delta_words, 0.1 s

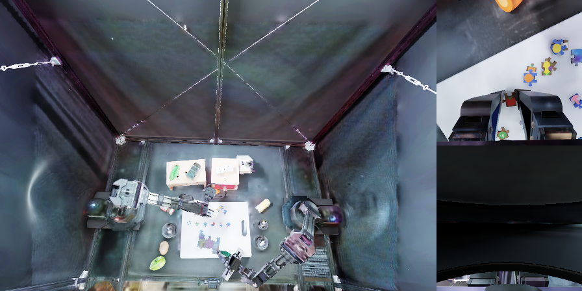R 43 1232 16, -77 35 54, -58 1 -82, 0. L -29 1218 210, 10 99 12, 91 -4 -42, 12. Camera 1252, 3 90 44, 100 -4 0

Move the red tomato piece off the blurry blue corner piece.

R right 1 down 4 away 1 tipright 1 L left 12 down 9 tipaway 1 ccw 1 tipleft 2 close 3
